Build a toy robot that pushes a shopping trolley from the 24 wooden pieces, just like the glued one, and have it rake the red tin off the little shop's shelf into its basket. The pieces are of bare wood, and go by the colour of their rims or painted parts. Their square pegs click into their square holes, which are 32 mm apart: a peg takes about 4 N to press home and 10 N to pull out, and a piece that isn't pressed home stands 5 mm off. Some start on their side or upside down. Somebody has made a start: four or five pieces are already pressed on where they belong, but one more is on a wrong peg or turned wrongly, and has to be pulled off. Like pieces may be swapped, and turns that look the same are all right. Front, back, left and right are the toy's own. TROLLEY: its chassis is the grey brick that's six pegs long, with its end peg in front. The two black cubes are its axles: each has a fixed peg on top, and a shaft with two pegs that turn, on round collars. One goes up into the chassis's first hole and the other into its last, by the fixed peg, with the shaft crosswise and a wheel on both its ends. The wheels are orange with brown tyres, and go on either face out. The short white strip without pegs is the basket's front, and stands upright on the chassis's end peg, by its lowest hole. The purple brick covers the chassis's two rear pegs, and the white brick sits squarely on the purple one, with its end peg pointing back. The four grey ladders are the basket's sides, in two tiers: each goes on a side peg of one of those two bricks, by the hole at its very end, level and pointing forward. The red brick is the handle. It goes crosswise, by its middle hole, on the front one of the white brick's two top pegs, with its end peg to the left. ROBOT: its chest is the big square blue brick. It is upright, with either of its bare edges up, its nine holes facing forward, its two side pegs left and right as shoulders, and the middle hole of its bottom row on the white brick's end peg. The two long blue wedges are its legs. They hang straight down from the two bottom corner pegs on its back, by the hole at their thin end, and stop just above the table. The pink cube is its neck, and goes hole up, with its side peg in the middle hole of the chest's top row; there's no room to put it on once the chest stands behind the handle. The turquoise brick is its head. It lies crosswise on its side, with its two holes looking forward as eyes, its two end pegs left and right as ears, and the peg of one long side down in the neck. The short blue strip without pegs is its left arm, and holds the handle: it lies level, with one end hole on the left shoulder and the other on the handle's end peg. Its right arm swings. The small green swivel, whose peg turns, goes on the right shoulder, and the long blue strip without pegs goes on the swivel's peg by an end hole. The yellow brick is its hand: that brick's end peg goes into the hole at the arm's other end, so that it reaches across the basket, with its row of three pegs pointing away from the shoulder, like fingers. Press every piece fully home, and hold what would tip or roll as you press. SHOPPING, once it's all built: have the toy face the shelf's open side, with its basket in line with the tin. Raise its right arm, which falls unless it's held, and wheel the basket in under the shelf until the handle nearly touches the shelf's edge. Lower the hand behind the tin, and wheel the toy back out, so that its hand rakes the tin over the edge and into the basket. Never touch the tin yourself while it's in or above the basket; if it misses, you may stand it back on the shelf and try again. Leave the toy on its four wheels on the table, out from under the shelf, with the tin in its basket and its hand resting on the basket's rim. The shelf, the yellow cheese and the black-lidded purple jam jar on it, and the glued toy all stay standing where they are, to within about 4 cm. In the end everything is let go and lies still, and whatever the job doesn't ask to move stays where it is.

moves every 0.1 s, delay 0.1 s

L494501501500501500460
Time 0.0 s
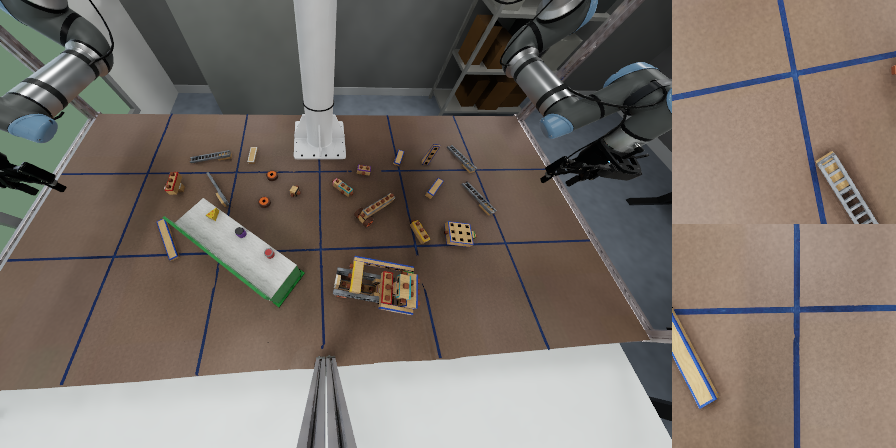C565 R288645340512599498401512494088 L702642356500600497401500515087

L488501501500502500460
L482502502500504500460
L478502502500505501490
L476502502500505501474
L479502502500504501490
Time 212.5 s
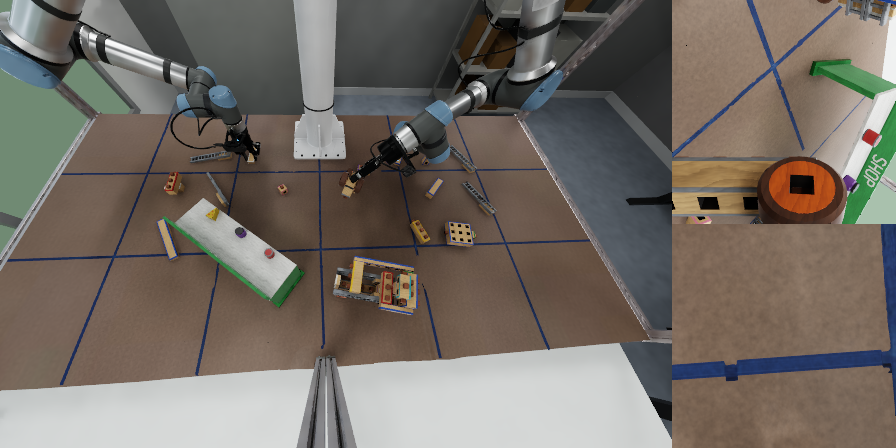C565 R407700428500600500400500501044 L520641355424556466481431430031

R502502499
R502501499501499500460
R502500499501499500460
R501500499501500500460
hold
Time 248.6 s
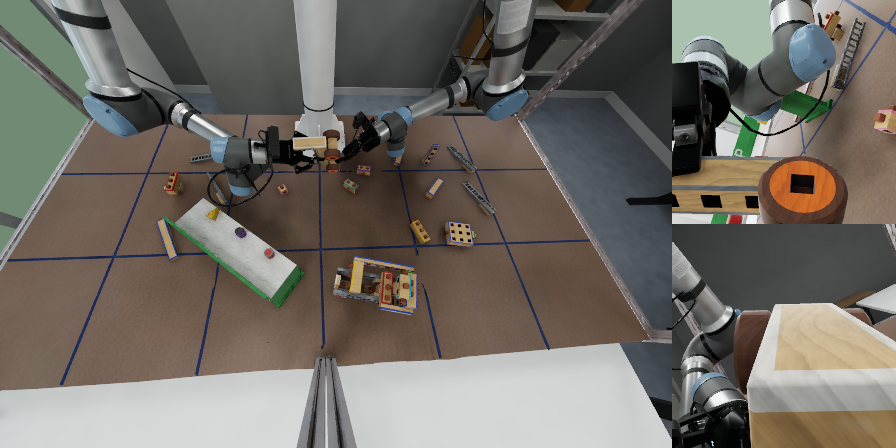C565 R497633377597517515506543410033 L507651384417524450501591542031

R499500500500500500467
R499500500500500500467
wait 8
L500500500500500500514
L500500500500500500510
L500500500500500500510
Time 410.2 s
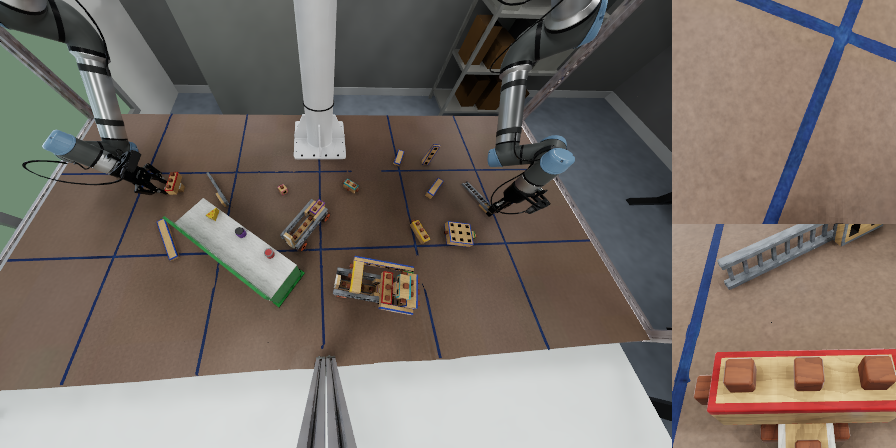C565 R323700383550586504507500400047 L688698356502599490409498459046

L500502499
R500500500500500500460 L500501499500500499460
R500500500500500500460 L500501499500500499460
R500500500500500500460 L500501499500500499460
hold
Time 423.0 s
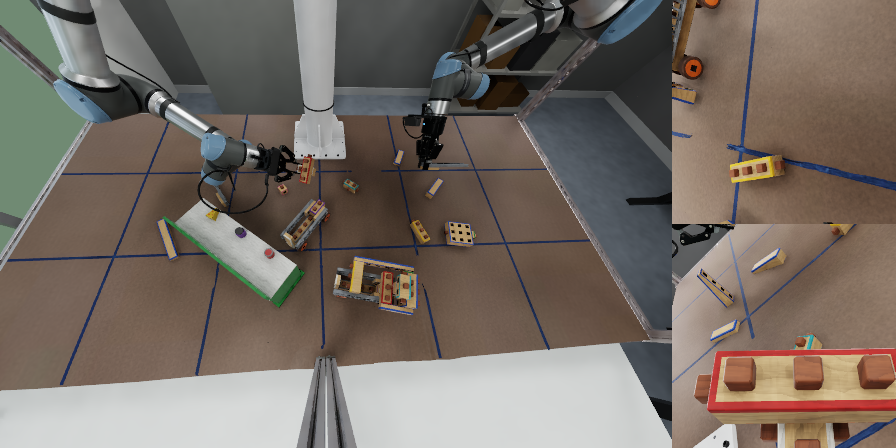C565 R475664386575561527480559422031 L592655382497579439487561578032

R525497501503501499490 L477494506498508497490
R525497501503501499490 L477493506498508497490
R525497501503501499490 L477493506498508497490
R526497501503501499490 L477493506498508497490
R524497501 L479494505498507498490
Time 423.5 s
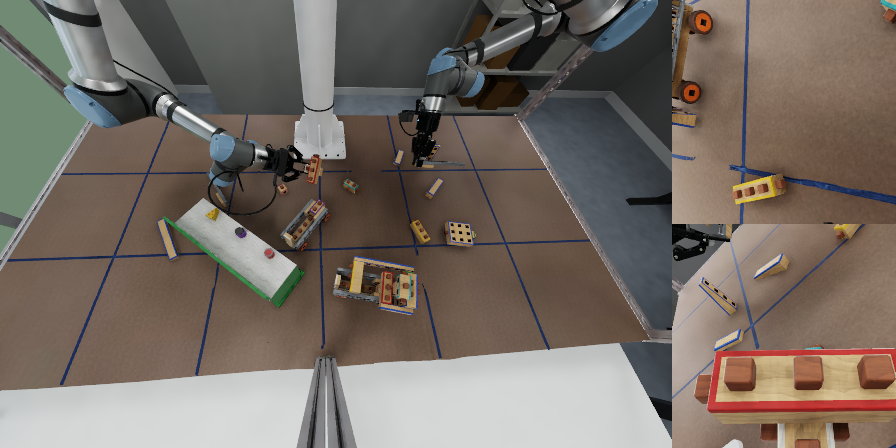C565 R482664387576559528479562424031 L586653384494578437496563578032

R524497501 L478494505498507498490
R524497501502501499490 L478494505498507498490
R524498501503501499490 L477493506498508497490
R524498501503501499490 L476493506498508497490
R525497501503501499490 L476493506498508497490
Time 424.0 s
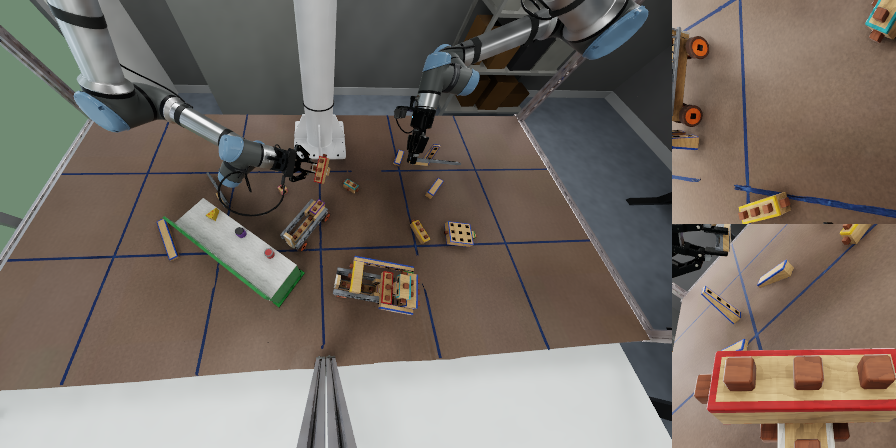C565 R490663387576558528479564426031 L579651386491577436504564577032

R525497501503501499490 L476493506498508497490
R525497501503501500490 L476492507498508497490
R523497501 L478493506498507497490
R523497501503501500490 L478493506499507498490
R524497501 L478493506499507498490
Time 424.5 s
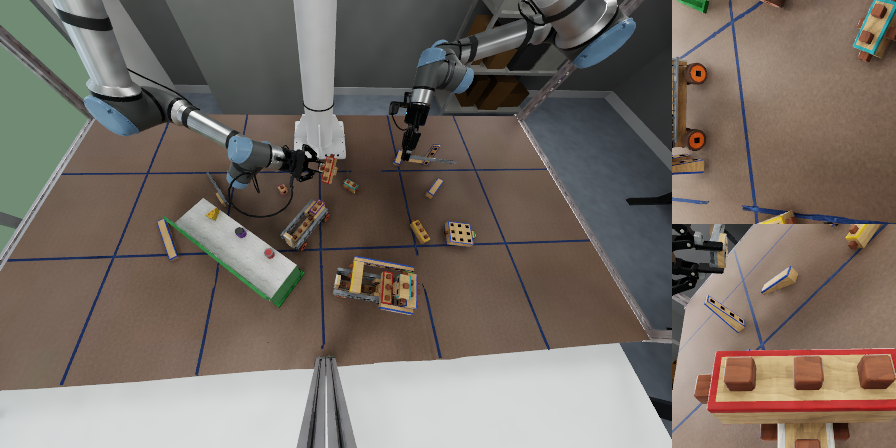C565 R496662387577557529479566428031 L573649387489576436512565575032

R524497502503501499490 L477493506499507498490
R525497502503501499490 L476492506498507497490
R525497502503501499490 L476492507498507497490
R526496501 L475492507498508497490
R526496501503501499490 L475492507498508497490
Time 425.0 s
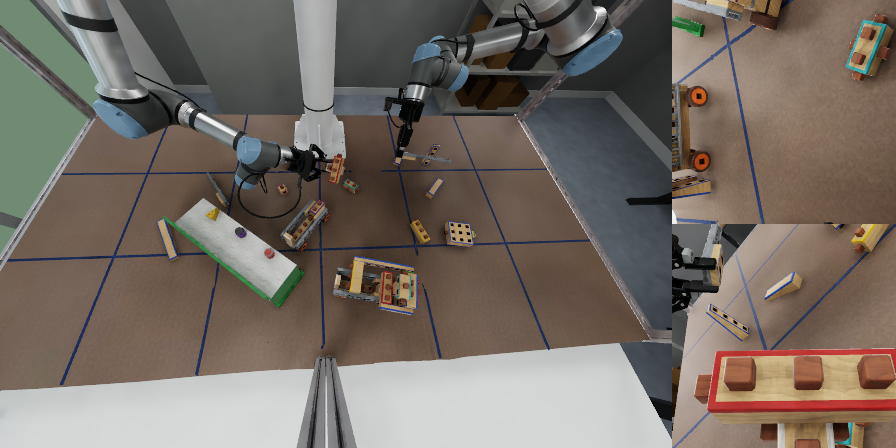C565 R504661387578555530478568430031 L566647389486575436520566573032

R524496501 L477493506498507498490
R523496501 L478493506498507498490
R523496501502500499490 L478493506498506498490
R523496501502500499490 L477492506499506498490
R523497501502500499490 L477492506499506498490
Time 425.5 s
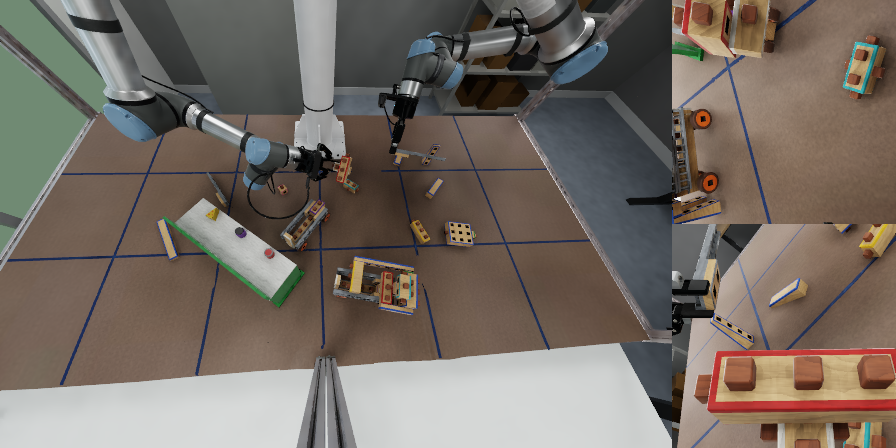C565 R510660387578554531478570432031 L560645391483575435526566570032

R523497502503501500490 L478492506499506498490
R521497502 L479493506499506498490
R520497502 L481493505499505498490
R518497501 L482494505499505498490
R516498501502500499490 L484494504499504499490
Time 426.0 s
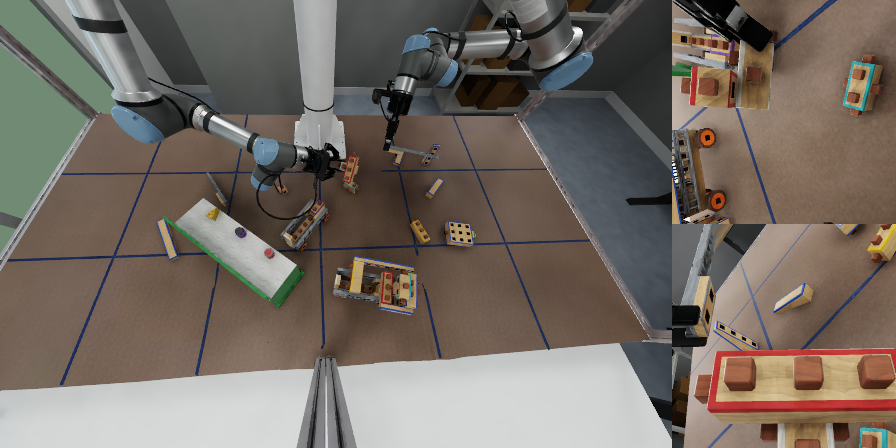C565 R517658387578554532478571434031 L554643393481574436531566568032

R514498501 L487495504499504499490
R512498501 L488496503499503499490
R511498502 L489496503499503499490
R510498502 L490496503
R510498501 L490496503
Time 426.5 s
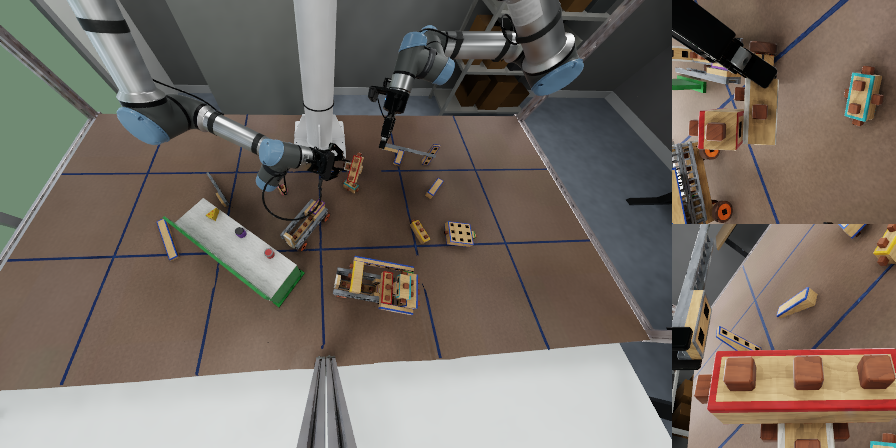C565 R520658387579553532478572434031 L550642394480574436535566566032

R509499501 L491496503499502500490
R508499501501500500490 L492497502
R508499501 L492497502
R507499501 L493497502499502500490
R506499501 L493497502
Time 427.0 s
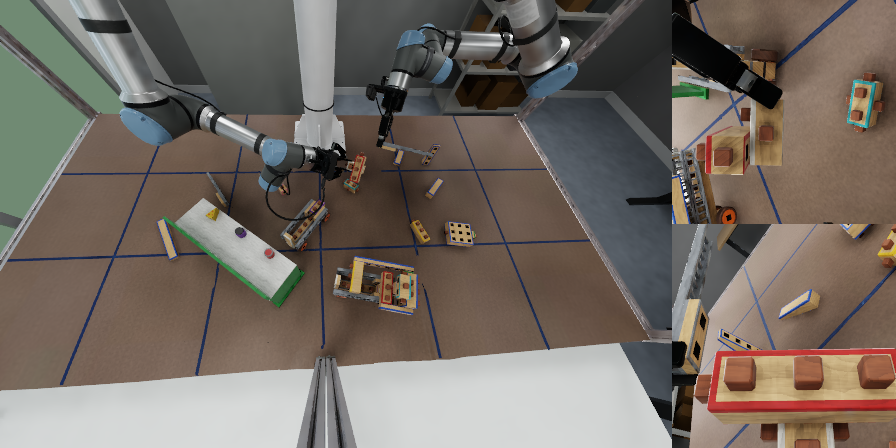C565 R523658387579552532479573435031 L548641394479574436536567565032

R506499501 L494497502
R505499501 L494498501
R505500501 L495498501500501499490
R505500501 L495498501
R505500501 L495498501
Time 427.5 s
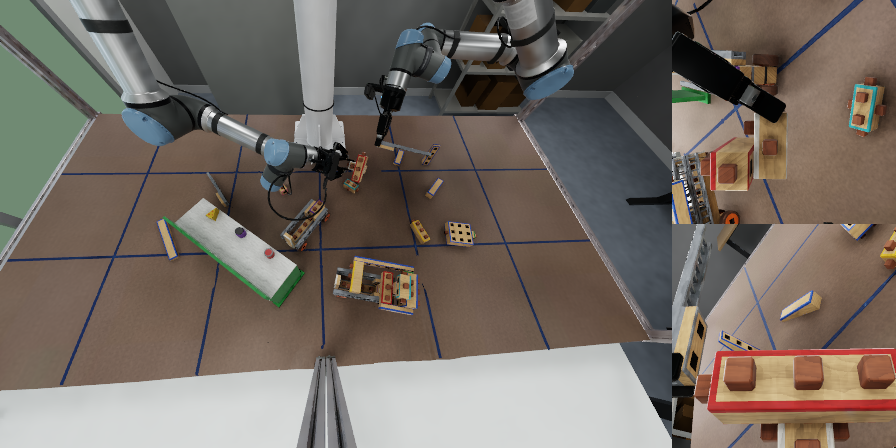C565 R524657387579552533479573435031 L546641395479574436537567564032

R505500501501501500490 L495498502
R505499501 L495498502500501500490
R505499501 L495498502
R505499501 L495498502
R505499501 L495498502500502500490
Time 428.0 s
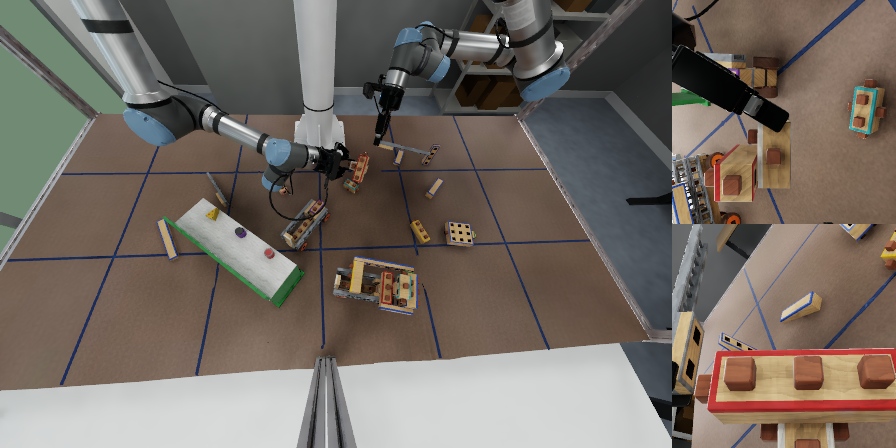C565 R525657387579552532478573436031 L545640395479574436538567564032

R504500501 L496498501
R503500501 L497499501
R502500501 L497499501
L498499501
hold
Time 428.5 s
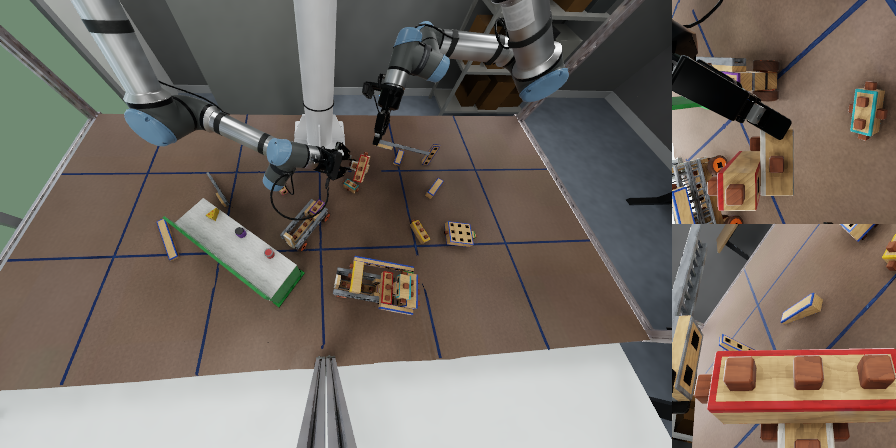C565 R526657387579552532478573436031 L544640395478574436539567563032

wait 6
L495502499
L489504497
L484506496
L481508495
L480508495500501499490
L485507496
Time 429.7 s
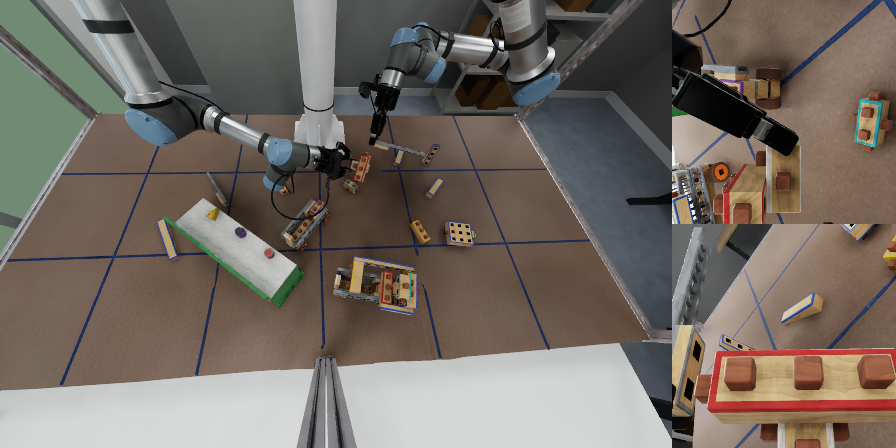C565 R526657388579552532478574436031 L540640395477574436539567564032

L486507495
L487508495
L487508494
L487508494
L488508494500501499490
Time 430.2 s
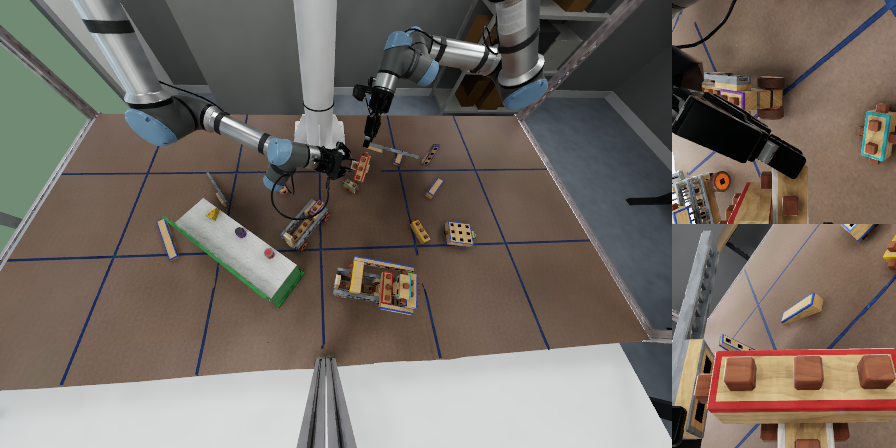C565 R526657388579552532478574436031 L535642393477574437539567563032

L489508495
L490507495
L493506496
L495506496
L496506495
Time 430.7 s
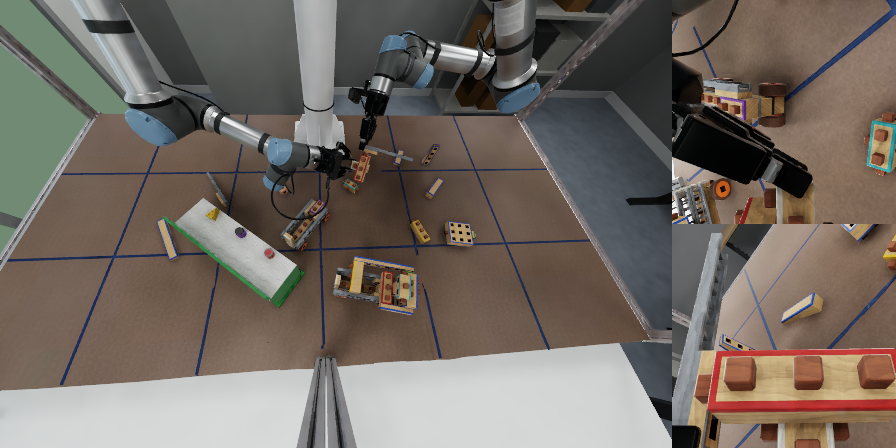C565 R526657388579552532478574436031 L532644392477574437540566563032

L497506495
L498506495
L498506495
L499506495
L499506495
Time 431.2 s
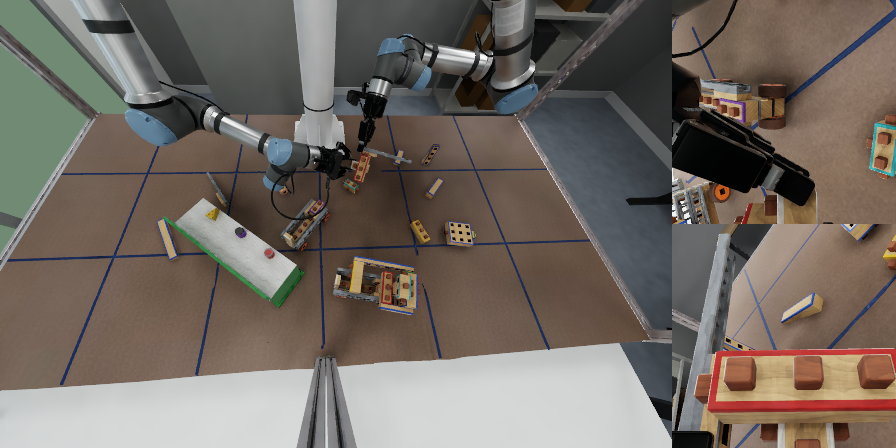C565 R526657388579552532478574436031 L531645391477574437540566563032

L499505496
L499505496
L499504496
L499504496
L500504496
